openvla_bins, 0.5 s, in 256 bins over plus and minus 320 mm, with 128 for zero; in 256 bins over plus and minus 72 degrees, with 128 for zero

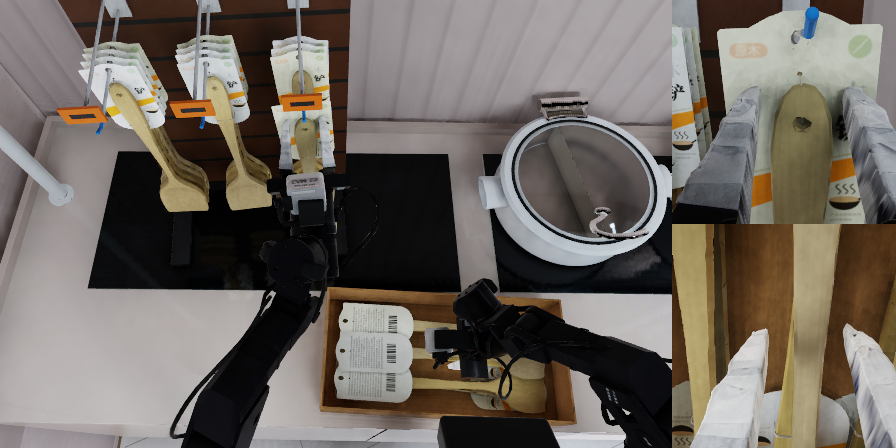R 220 250 979, -34 38 86, 2 -91 42, 41. L -41 -126 664, -8 -100 0, 100 -8 2, 41. Camera 1042, 0 -42 -91

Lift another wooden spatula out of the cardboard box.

128 129 129 128 128 128 0 125 104 137 147 126 129 107
